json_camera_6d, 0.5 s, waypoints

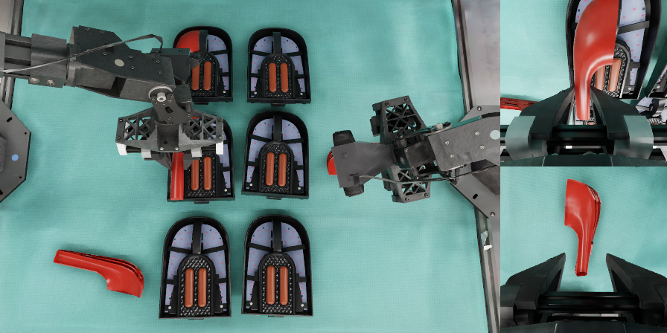R 216 -25 731, -8 -1 100, -22 -98 -3, 50. L -118 -7 717, -5 47 88, 100 -1 6, 19. Camera 791, 1 -23 -97
{"right": {"position": [0.216, -0.025, 0.731], "rotation": [-0.972, 0.220, -0.080, -0.218, -0.976, -0.028], "gripper": 0.050}, "left": {"position": [-0.118, -0.007, 0.717], "rotation": [-0.035, -0.885, 0.464, 0.998, -0.010, 0.056], "gripper": 0.019}}

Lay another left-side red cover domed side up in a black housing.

{"right": {"position": [0.205, -0.027, 0.746], "rotation": [-0.980, 0.186, -0.068, -0.185, -0.982, -0.028], "gripper": 0.037}, "left": {"position": [-0.121, -0.010, 0.729], "rotation": [-0.038, -0.907, 0.420, 0.995, 0.006, 0.102], "gripper": 0.000}}
